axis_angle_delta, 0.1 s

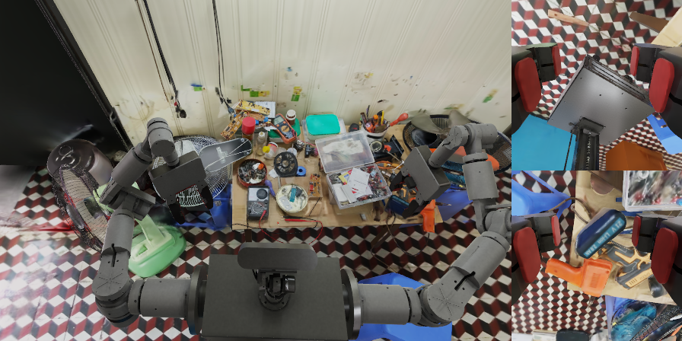R 466 -561 132, 1 -1 -100, 97 23 0, 106. L 377 304 173, -16 -10 -98, 51 -86 0, 106. Camera -133 34 1333, 52 2 -85, 3 -100 -1

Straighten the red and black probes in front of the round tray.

right position: -0.2 0.3 0.0; rotation: -0.03 -0.02 -1.00 0.6
left position: 0.0 0.0 0.0; rotation: 0.61 0.68 0.42 0.1
